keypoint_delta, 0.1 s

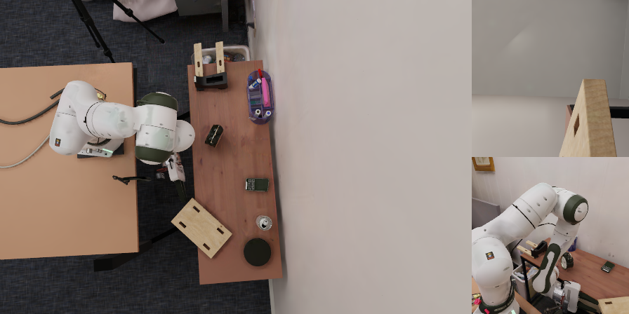R -222 1444 15, 27 0 -96, 0 100 0, 55. Camera 1456, 1 99 14, 100 -1 0

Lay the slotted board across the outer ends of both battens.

R509501470501497499501506500
